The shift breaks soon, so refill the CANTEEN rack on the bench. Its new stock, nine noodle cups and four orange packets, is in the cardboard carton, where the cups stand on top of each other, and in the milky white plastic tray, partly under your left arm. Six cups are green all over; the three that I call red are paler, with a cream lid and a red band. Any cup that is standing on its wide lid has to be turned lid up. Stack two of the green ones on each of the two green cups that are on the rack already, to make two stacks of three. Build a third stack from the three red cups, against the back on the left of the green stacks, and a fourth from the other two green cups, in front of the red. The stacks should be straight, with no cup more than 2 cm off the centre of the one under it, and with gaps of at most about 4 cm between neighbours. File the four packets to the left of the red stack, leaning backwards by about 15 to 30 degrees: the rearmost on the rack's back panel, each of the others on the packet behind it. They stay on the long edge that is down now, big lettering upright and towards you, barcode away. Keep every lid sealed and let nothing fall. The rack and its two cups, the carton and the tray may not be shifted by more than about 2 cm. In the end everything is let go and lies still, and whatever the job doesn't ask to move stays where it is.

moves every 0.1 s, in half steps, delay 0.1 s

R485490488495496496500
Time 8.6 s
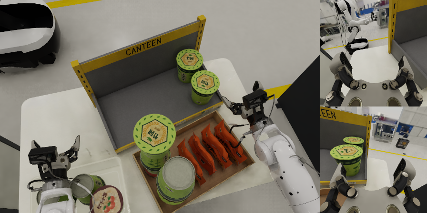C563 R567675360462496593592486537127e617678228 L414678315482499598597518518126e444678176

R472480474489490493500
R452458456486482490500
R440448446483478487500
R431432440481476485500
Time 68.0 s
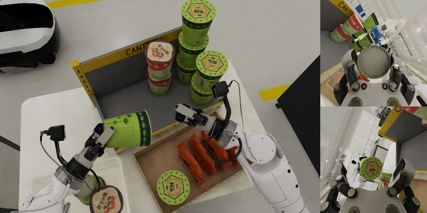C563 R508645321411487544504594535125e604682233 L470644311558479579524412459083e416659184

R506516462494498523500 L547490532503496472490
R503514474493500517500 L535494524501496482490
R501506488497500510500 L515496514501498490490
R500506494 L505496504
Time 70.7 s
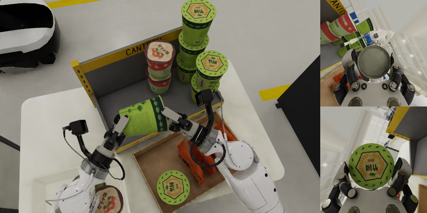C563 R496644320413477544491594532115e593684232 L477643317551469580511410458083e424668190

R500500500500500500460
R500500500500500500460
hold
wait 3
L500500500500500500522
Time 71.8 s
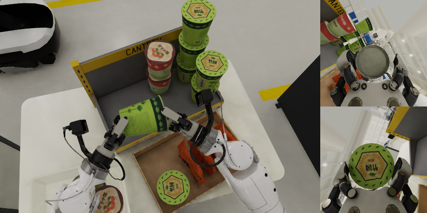C563 R496644320413477544491594532115e593684232 L478642316552469580511410458103e424668189

L498504501
L498504501
R512500516 L482506489
R523500529501500498490 L467508477
R534504544506502479490 L448514463498502514500
R535506547509504461490 L436516452497504526500
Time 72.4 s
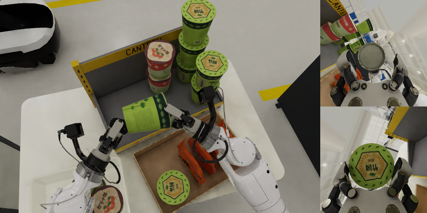C563 R500646325412483544497595532115e596683237 L472644312553471579513410458103e420663184

R533506546513504454490 L427514449496506538500
R526510542516504450490 L429514450496508545500
R520522541516504448490 L429512456497508549500
R515524535514502450490 L432512459495510548500
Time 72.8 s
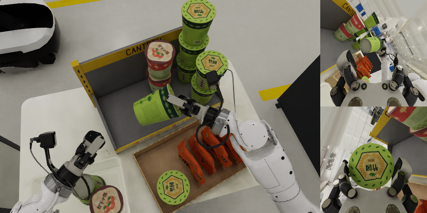C563 R505649334412508546528588538115e603679248 L459647303562487577534416459103e410649176

R512530532512502449490 L433510463495510550500e465404476
R510534534512504447490 L434512468497508551500e472400482
R504538530514502448490 L438510471497508551500
R502540530514502448490 L439510471495508550500
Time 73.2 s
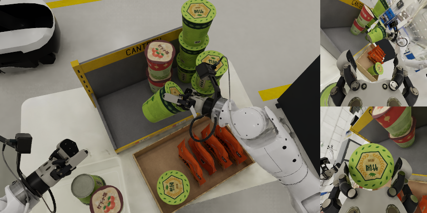C563 R507657341423538551562564545114e609669263 L445649295567516572562434457103e403629171

R504546530512504447490 L441510472495510550500
R503546528512502447490 L438504475497508549500
R502548530510502447490 L440500477497508549500
R505550535510504447490 L440498477497508549500
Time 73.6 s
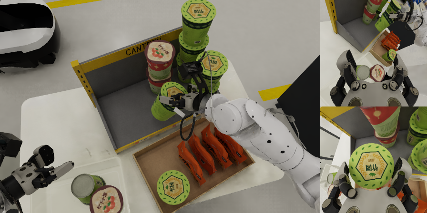C563 R508666346441558556580537547114e608661274 L435651290563541567577455455103e402625168

R508546533511502453490e465468538 L440498476497510549500
R506542531509502459490e463478529 L438500475497510549500
R506532524504502470490 L444498478499508543500
R505520518504500478490 L451498481500506539500
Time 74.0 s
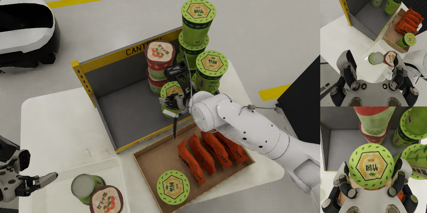C563 R510676353463570562588506546114e602654282 L423653284549563561585483449103e403625168

R504508509503500488490 L465498484498506529500
L478496490499506520500
L488498497501502511500
hold
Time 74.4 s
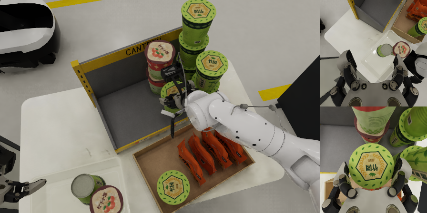C563 R510678355468571563589499546114e601652284 L416653281538571559585498447103e403626168

hold
hold
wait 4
R499510504
R496518505
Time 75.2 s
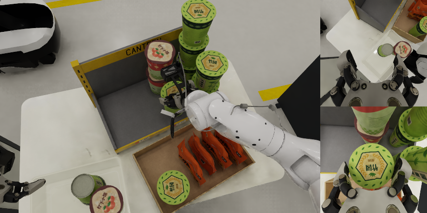C563 R510678355468571563589499546114e600652284 L416653281538571559584500446103e403626168

R497520503
R498520501
R498518501
R498518501
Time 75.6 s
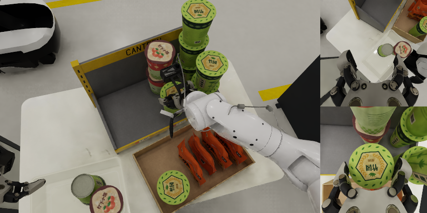C563 R510681356468571563589499546114e600653283 L416653281538571559584500446103e403626168

R498516501
R499514502
R500508500e494512492
R499504498e496510493
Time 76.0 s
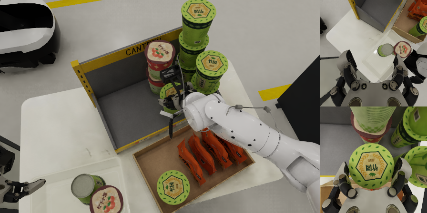C563 R510684356469571563589498546114e599654282 L416653281538571559584500446103e403626168

hold
hold
hold
R500502500498500501514
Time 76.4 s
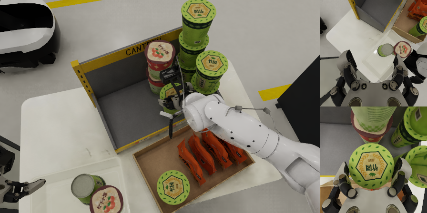C563 R510684356468571563589498546114e599655282 L416653281538571559584500446103e403626168

R500500500499500502512
R502500501500500500510
hold
hold
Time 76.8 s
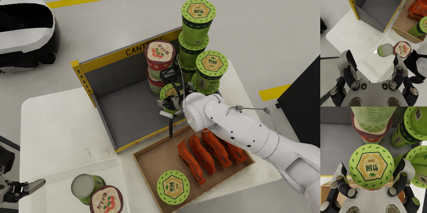C563 R510684356468571562589499546125e599655282 L416653281538571559584500446103e403626168

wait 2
R504488493
R508474486
R514446473502496501500
R519428462502490501500
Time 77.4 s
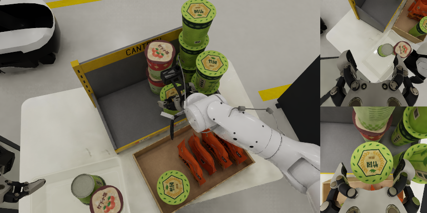C563 R511679352468572561588499547125e602654282 L416653281538571559584500446103e403626168

R516436442501474502500
R514454427501460502500
R513482412500456500500
R509492407500458500500
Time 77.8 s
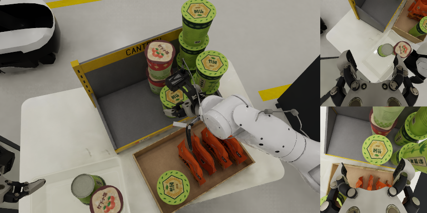C563 R514670338453572552573499568125e613651279 L416653281538571559584500446103e403626168

R506506400500458500500
R504512400501460502500
R503520397499462502500
R502524395498462499500
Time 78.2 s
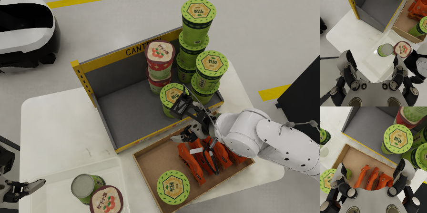C563 R514672317439571535549500587125e624651272 L416653281538571559584500446103e403626168

R502528395500462500500
R499532396500460500500
R500538394498460499500
R499536396498462499500
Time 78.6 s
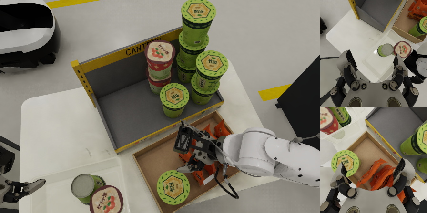C563 R514678295432571516522499598125e632650267 L416653281538571559584500446103e403626168

R500532402498466499500
R499528413500470500500
R499522435500478500500
R499516452498486499500
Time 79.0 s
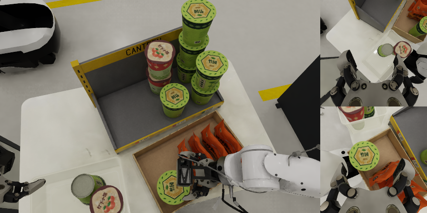C563 R514684278430571501500499600125e635650263 L416653281538571559584500446103e403626168

R500506477500494500500
R500502492
hold
hold
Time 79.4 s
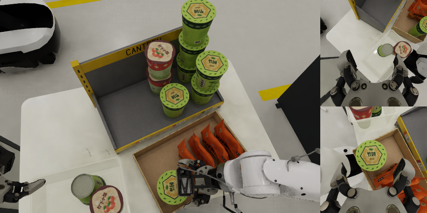C563 R514685275430572499498499600125e635651263 L416653281538571559584500446103e403626168

R490516497
R480532497
R476540496
R478536498
R482528497
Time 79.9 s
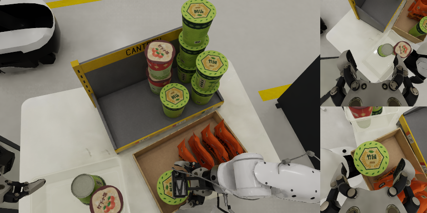C563 R510691275430572499498499600125e632654263 L416653281538571559584500446103e403626168

R486522498
R488518499
R490516499
R490514499
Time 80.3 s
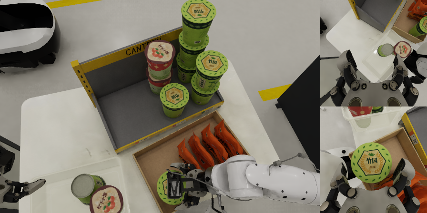C563 R508694275430572499498499600125e629657263 L416653281538571559584500446103e403626168

R490514499
R490512499
R492512498
R496506499
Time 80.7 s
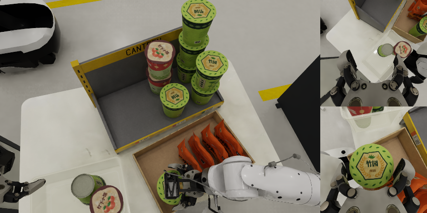C563 R506697275430572499497499600125e628658263 L416653281538571559584500446103e403626168

hold
hold
hold
R499500502500500500460
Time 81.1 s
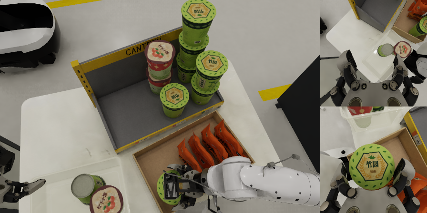C563 R506697274430572499497499600125e628658263 L416653281538571559584500446103e403626168

R499500502500500500460
R500500500500500500460
R500502500500500500460
R500500500500500500460
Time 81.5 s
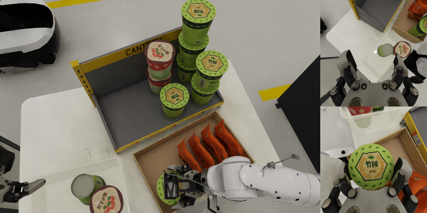C563 R506697275430572499498499600115e627658263 L416653281538571559584500446103e403626168

R500486500
R500472500
R498434501
R498406501
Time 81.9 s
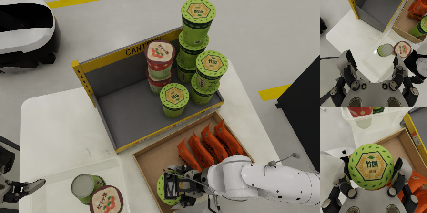C563 R506692274431572498498501600115e627657265 L416653281538571559584500446103e403626168

R497386520
R498384537503502503490
R500394575503506503490
R501410594503508503490
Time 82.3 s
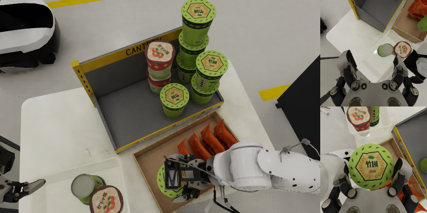C563 R506671281430572498498501600115e624652272 L416653281538571559584500446103e403626168

R504426615504512501490
R504434615502510501490
R506442622502512501490
R506446624501512502490
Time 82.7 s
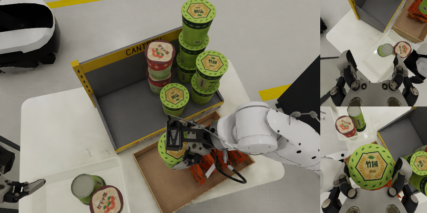C563 R507658304431572504506500600115e619646279 L416653281538571559584500446103e403626168

R506454624501514502490
R505458626500514500490e476454535
R507468626500514500490e474450534
R507474628502516501490
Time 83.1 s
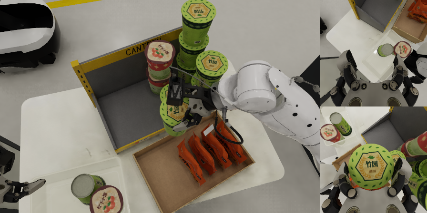C563 R508651326431571510514500599115e614641285 L416653281538571559584500446103e403626168

R506488614500514500490
R504490601500512500490
R504494576500510500490
R502494554500508500490
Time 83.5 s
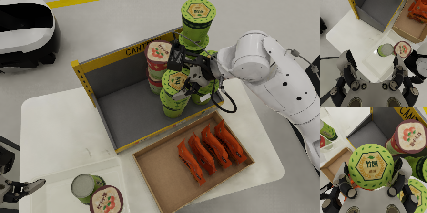C563 R510649349432572516523500597115e607635290 L416653281538571559584500446103e403626168

R501496527e496482507
R500496508e503486503
R501496502
R501496502
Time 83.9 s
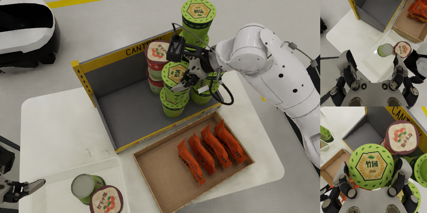C563 R509649353433572517525500597115e605632291 L416653281538571559584500446103e403626168

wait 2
R498508501
R495516503
R496522501
R494522498
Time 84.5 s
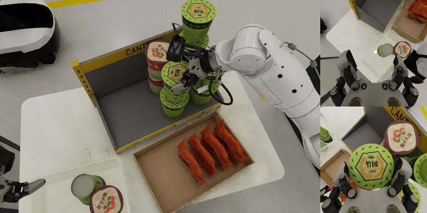C563 R509650354433572518525499597115e605633291 L416653281538571559584500446103e403626168

R492518498
R494518500
R494518500
R494516498
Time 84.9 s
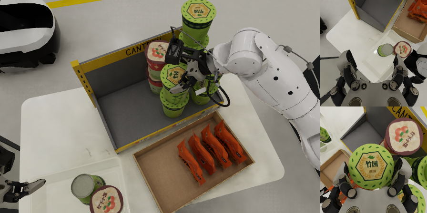C563 R508653354432571518525499597115e605634291 L416653281538571559584500446103e403626168

R497510497
R499506498
R498504499
hold
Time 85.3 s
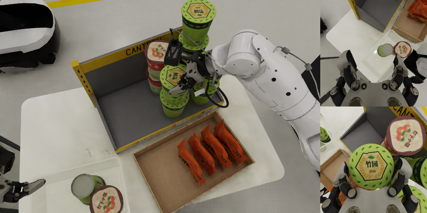C563 R508654354433572518525499597115e604634291 L416653281538571559584500446103e403626168

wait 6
R500500500500500500514
R501500498500500500512
R501500498500500500510
hold
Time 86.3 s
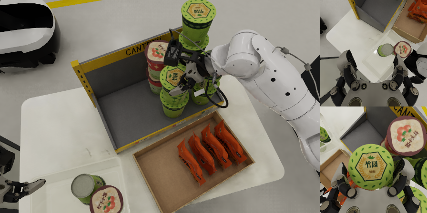C563 R508654353432572518525499597125e604634291 L416653281538571559584500446103e403626168

hold
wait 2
R509486498
R518474496
R532442488
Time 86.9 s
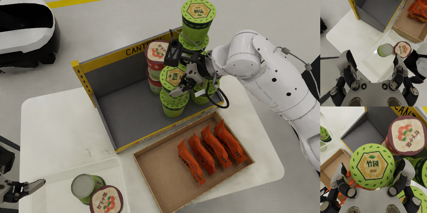C563 R509653353433572517525500597125e606633291 L416653281538571559584500446103e403626168

R543420479
R523428438
R500450401504498501500
R476484375502494501500e544494483
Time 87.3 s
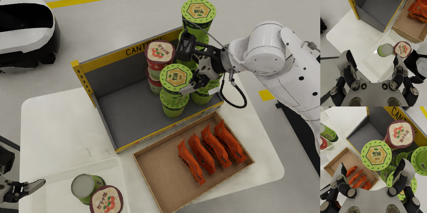C563 R513639341432571518525500597125e613631289 L416653281538571559584500446103e403626168

R469502378e535494487
R457526383502494499500
R448534386502492499500
R443550391501494498500
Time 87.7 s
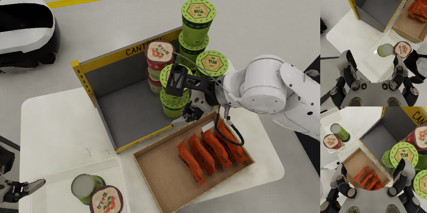C563 R507641320432571518524499597125e617632287 L416653281538571559584500446103e403626168

R435554395500494500500
R433564403500492500500
R432568409500492500500e457528507
R431574411498492499500e449530505
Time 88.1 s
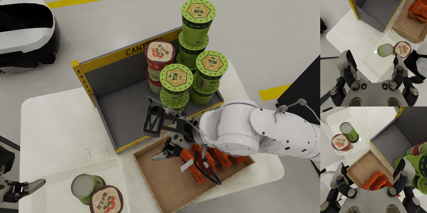C563 R492655299431571516521499598125e609639288 L416653281538571559584500446103e403626168

R432576415498492499500
R429578417498492499500
R429578419501492498500
R431578419501492498500
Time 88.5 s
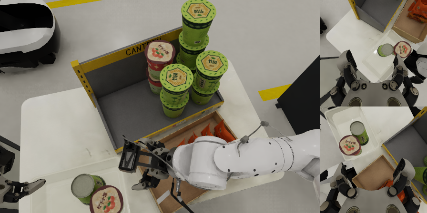C563 R477670282430571513516499599125e597646288 L416653281538571559584500446103e403626168

R431576417498494499500
R438568423498494499500
R447558430499494498500
R460540448e454530477
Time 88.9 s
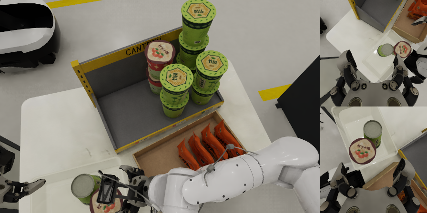C563 R465683267430571510513499599125e584652285 L416653281538571559584500446103e403626168

R474528460501496498500e468524479
R487516480
R497506495
hold
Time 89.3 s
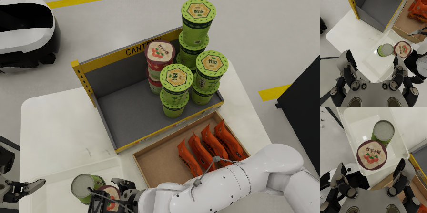C563 R461686262430571508511499599125e578656282 L416653281538571559584500446103e403626168

hold
R489518501
R478534504
R476540504
R479534502
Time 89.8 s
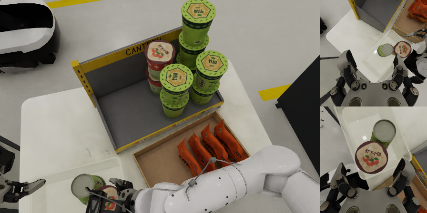C563 R458691263430571508511499599125e577657281 L416653281538571559584500446103e403626168

R483528502
R485524500
R487520501
R489516501
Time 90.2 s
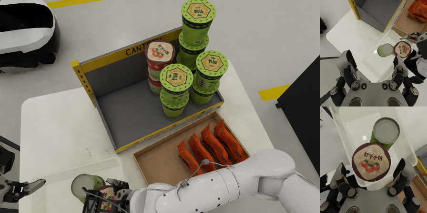C563 R455696263430571508511499599125e574658279 L416653281538571559584500446103e403626168

R491514502
R492512500
R492514500
R492512500
